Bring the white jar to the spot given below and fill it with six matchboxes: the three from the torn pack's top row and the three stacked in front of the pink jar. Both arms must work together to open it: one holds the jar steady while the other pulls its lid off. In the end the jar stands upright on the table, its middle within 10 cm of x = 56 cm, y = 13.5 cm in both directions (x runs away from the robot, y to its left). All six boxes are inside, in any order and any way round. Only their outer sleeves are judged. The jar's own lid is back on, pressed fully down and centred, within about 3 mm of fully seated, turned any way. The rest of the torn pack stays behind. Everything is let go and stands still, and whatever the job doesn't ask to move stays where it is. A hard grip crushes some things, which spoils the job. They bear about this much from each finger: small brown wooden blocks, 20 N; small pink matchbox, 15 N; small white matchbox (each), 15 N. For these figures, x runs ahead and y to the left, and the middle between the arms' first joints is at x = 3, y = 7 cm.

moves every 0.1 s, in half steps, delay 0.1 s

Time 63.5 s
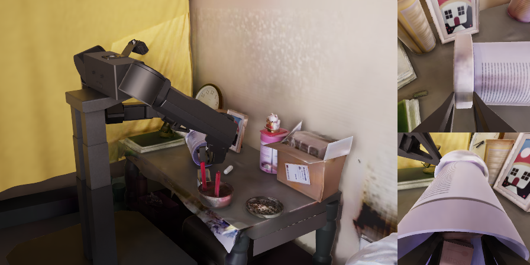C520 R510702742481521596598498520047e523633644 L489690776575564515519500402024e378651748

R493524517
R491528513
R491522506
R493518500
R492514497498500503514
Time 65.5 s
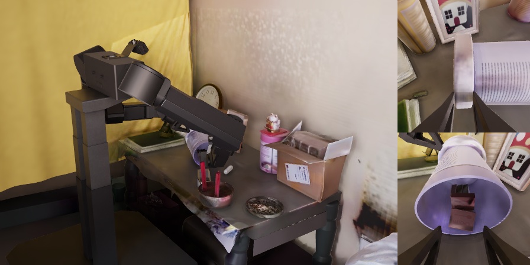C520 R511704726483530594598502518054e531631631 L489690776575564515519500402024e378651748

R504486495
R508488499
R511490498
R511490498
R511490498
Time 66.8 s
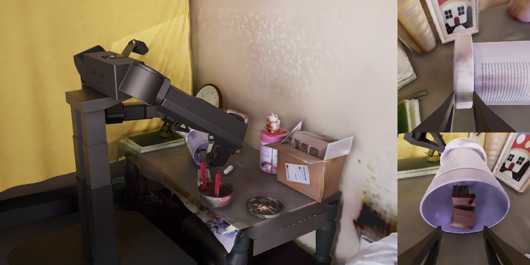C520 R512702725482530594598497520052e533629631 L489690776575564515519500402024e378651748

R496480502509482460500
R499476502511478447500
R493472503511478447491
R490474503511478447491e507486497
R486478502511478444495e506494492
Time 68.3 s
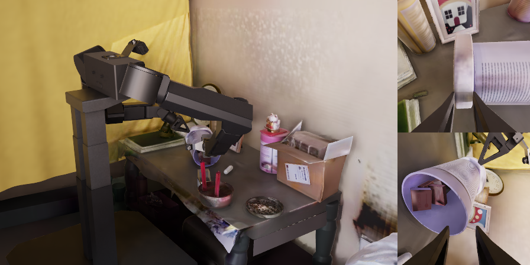C520 R512684727494525597493403525034e536617634 L489690776575564515519500402024e378651748

R499508492
R496514492
R492512494
R492512494
R495510496
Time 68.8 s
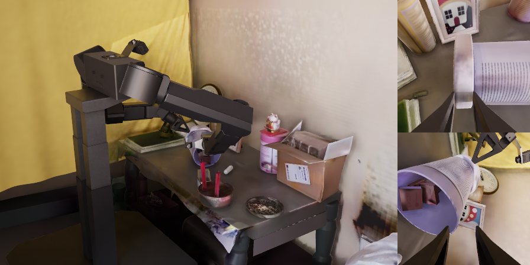C520 R511685726495526596494403525034e537618632 L489690776575564515519500402024e378651748

R498504499
hold
hold
R496502522500502500500
R493506544501504498500
R493508554e478532524 L483484503
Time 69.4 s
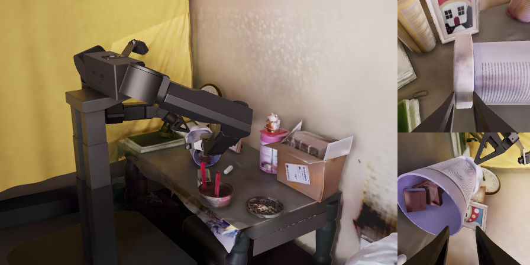C520 R511687728496526596494404526034e535620633 L489690776575564515519500402024e377650748

R490506555e477534518 L469470505
R501504543 L458460504
R507508542 L455454512
R502500531501502498479 L459452510
R501500516500502500479 L460454508
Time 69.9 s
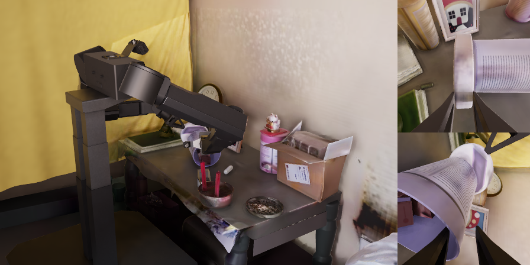C520 R510688738497526597494403525024e532625637 L481684777575565514519499402024e370646749

R498490513502500501490e498504499 L459454505
R497476525e499498504 L458456507
R494464535502500501487 L460460503498500499490
R490456542503498500486 L463462503497500498490
R482450552501498498493 L468470497490500497490
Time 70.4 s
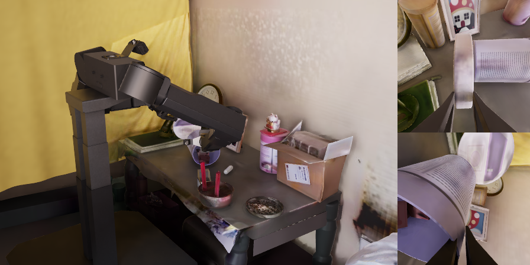C520 R510685742498527596495404526006e531623639 L472675778576564513519497402024e361640749

R484450553497498498494 L469474495485500497490
R495444551488490496494 L473480493482498497490
R506436549480482493494 L478484479478500496490
R523432544478474486494 L484486471475502494490
R529434538478468486494 L487488466473502493490
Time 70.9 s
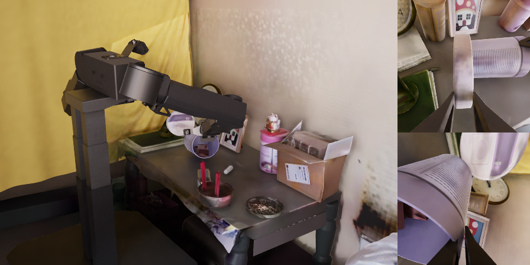C520 R510679748488544589488410543006e532612647 L465671778577564504524477405024e355637748

R533444533477460484494 L486488468475502494490
R538448530478454479494 L486486472476500492490
R536458521480452476494 L484486474476500492490e483506483
R534464515482450474494 L485486477473500493490
R532472503484448471494 L486488482473498493490
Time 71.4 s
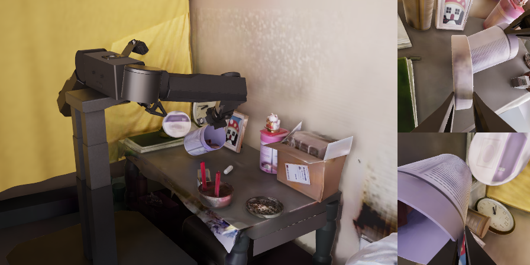C520 R514672749459565564458424550006e530596655 L461668772581558489522453414024e351637746

R534476497486450468494e478478531 L480494483474496496490
R525478489489450467494e487482518 L479496485474496496490
R512480484490454473494 L479496485474496496490
R494490471491452469494 L481494486472496494490
R487492466490450463494 L481496486472496494490
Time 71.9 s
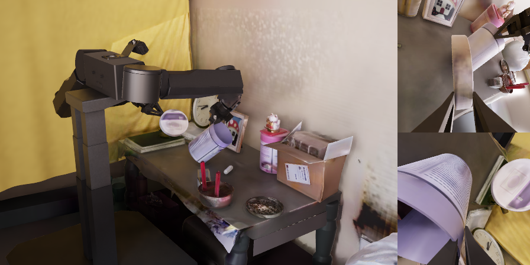C520 R516671743455582535422444529006e526590660 L456666767584550477521433429024e347637743

R477500456491456464494e505468494 L479498488474494496490
R467506457493462465494e509476487 L479500488472494497490
R451510465494472474494 L478498486471496496490
R453516469494478471494 L481496486472496494490
R453526476492486470494e490492510 L479498488474496496490
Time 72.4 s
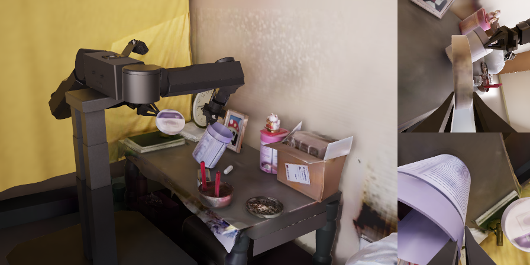C520 R510673735473594522405470508006e525584661 L452664763587539468519416449024e344638739

R451532482492490470494e487508515 L478500486472496497490
R440534494497494480494 L478498489472494497490
R435536497497492480494 L479498488472494494490e490524466
R440538498496492478494 L479496485472496494490e493532458
R447538494495492479494e477540525 L482492484470494493490
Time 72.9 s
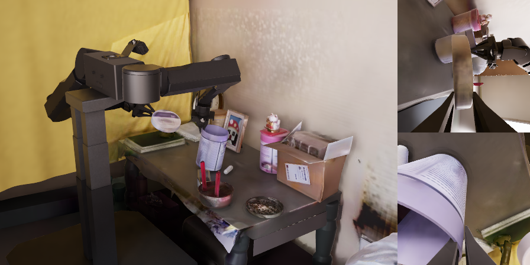C520 R502679734496598519400495507006e522584665 L447663760589527463517405473024e341641733

R466528493497492488520e498546503 L483492485475496494490
R472514497499498504520 L486490482477498494490e500534458
R498472496500500500516 L498490482480498493490e515552452
R508444496 L514490481482496487490
R514424495e527464470 L533490482491500489490
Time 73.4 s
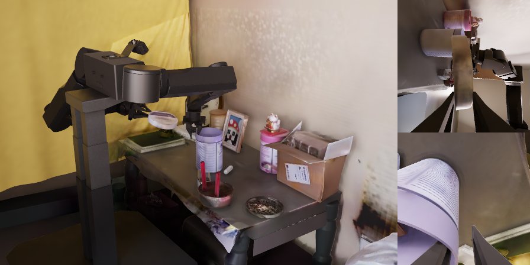C520 R497681731501599515400500504024e521588666 L445663756591514462513401494024e343650724

R521418498e529462467 L546488484497502488490e546550481
R540428497504500501492 L562490479498502489490e561560477
R554428494501498498492 L574492472495498484490
R568424498502502497488 L578494470498500486490
R572424500504502498493 L585500468498502486490
